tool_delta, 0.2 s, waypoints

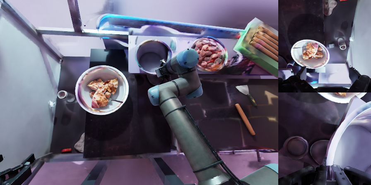R 199 732 300, -10 97 21, -42 -23 88, 5. L -339 450 -107, 2 88 47, -100 1 1, 88. Camera 993, 8 97 22, 100 -8 0

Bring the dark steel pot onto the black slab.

R500501495500500500495
